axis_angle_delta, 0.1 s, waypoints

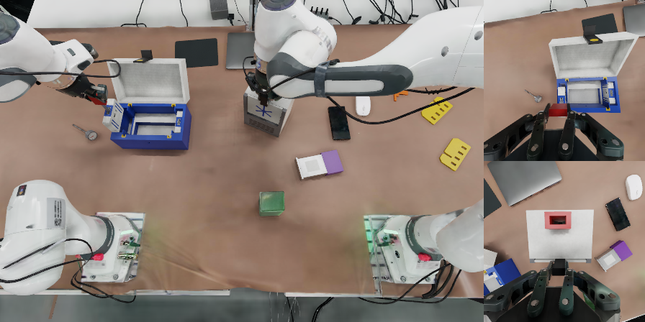R 432 -30 240, -1 1 -100, -44 -90 -1, 27. L 417 512 277, 22 11 -97, -3 -99 -12, 36. Camera -16 32 933, 31 2 -95, 0 -100 -2

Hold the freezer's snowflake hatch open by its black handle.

right position: 0.0 -0.1 -0.6; rotation: -0.98 -0.21 -0.03 0.9; gripper: 0.0
left position: 1.5 0.9 0.2; rotation: -0.44 -0.89 0.05 4.5; gripper: 0.0
